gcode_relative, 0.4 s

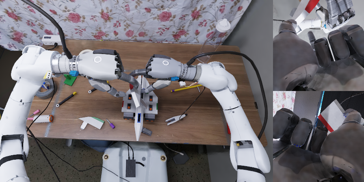R 433 2 407, -15 70 -70, -48 -67 -57, 48, tips -43 -140 234, -41 -200 237, -13 -144 135, 8 -147 132, 28 -154 129. L 374 29 482, -1 -56 -83, 34 -78 53, 33, tips -61 145 225, -61 188 226, -25 147 126, -5 154 128, 13 161 121. Camera 149 4 947, 43 0 -90, 2 -100 1

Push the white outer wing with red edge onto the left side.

T1 G91 G1 X0.1 Y-0.3 Z0.1 A0.0 B0.0 C0.0 S0.9
T2 G91 G1 X-0.1 Y-10.1 Z-18.1 A-0.2 B0.1 C-0.1 S32.7
